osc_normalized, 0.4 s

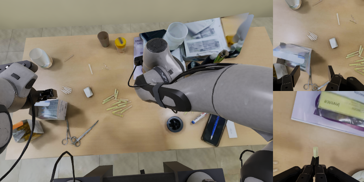R 509 -98 66, -5 -2 -100, 23 -97 0, 3. L 409 327 280, 25 4 -97, 15 -99 0, 60. Camera 235 -11 839, 31 -2 -95, -6 -100 0

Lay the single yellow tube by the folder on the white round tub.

[-0.134, -0.317, -0.004, 0.001, -0.014, -0.289, 1.00, 0.192, -0.103, -0.297, -0.044, 0.172, 0.106, -0.35]
